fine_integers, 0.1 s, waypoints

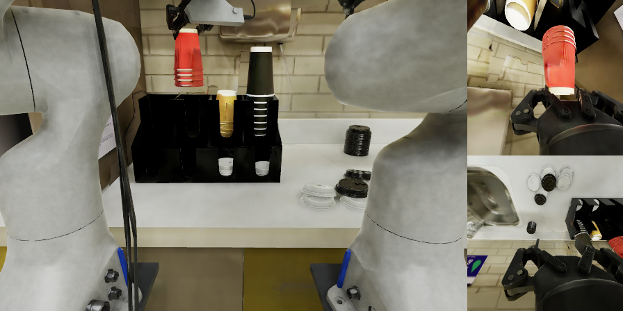R 354 -284 396, 50 2 -87, -2 100 1, 88. L 557 144 389, 69 39 -61, -49 87 0, 58. Camera -324 -5 340, 94 1 -34, 1 -100 0
35359,-28398,39600,-297,26166,150,8760,55668,14395,38904,-5698,21741,2827,5848

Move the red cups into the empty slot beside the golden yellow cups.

35358,-28401,39603,-298,26166,149,8760,55608,13284,39597,-5966,21603,2912,1828
